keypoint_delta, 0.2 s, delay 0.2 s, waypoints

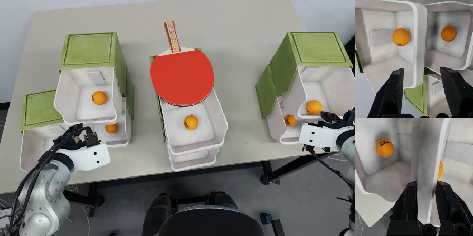R 375 511 248, 6 62 78, -3 -78 62, 19. L -222 480 190, 2 60 80, 8 80 -60, 40. Camera 694, 0 90 44, 100 0 0

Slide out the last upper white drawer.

R501500506498490508498510492 L500499501501505496500499503
